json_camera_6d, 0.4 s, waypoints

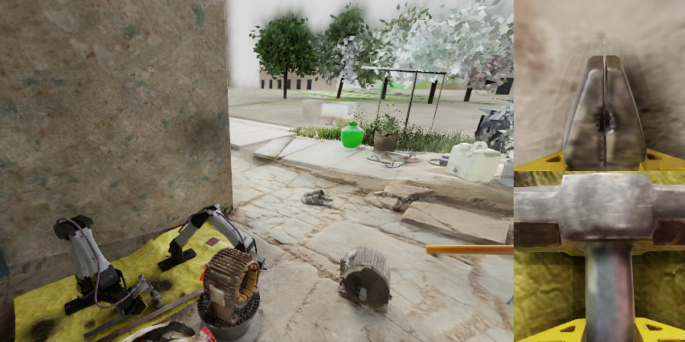R -496 591 1072, 46 60 66, 65 28 -71, 19. L -105 567 1188, -25 94 24, 19 29 -94, 25. Camera 948, 0 -94 -34
{"right": {"position": [-0.496, 0.591, 1.072], "rotation": [0.606, -0.750, 0.264, 0.651, 0.276, -0.707], "gripper": 0.019}, "left": {"position": [-0.105, 0.567, 1.188], "rotation": [0.950, 0.187, 0.250, 0.189, 0.292, -0.937], "gripper": 0.025}}

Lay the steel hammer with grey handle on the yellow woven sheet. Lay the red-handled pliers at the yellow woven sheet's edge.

{"right": {"position": [-0.486, 0.567, 1.071], "rotation": [0.606, -0.751, 0.264, 0.649, 0.275, -0.709], "gripper": 0.000}, "left": {"position": [-0.083, 0.549, 1.192], "rotation": [0.964, 0.136, 0.230, 0.189, 0.261, -0.947], "gripper": 0.000}}
